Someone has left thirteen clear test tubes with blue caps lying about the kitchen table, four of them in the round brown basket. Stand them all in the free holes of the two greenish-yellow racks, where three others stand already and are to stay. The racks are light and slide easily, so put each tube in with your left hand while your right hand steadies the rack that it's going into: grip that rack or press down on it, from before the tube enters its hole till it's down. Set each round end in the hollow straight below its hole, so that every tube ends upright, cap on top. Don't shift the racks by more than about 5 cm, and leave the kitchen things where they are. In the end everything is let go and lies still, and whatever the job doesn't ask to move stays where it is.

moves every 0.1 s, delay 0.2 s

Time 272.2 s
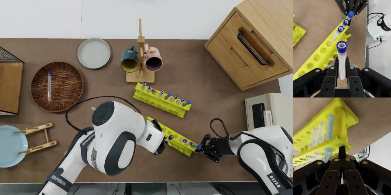C581 R564700218438575477534499406000e609585133 L526671233556578473505464407015e427588152

R502512494 L528491507513515477490
R502512494 L526491507513515478490
R502512494 L523492507513515478490
R502512494 L521492507513514479490
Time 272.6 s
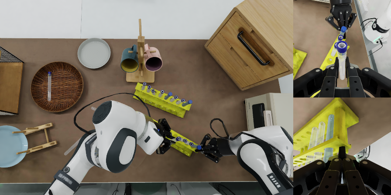C581 R564700218438575477534499406000e609585133 L534669233567569472484477404015e427589154

R502512494 L518493507512512481490
R502512494 L516494508511511483490
R502512494 L513497508508508486490
R502512494 L512499508505505489490
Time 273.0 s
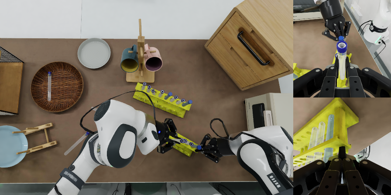C581 R564700218438575477534499406000e609585133 L538668233574561470468493406015e428590157

R502512494 L509499508503502492490
R502512494 L508500508502501494490
R502512494 L506501508501500495490
R502512494 L506501508501500496490
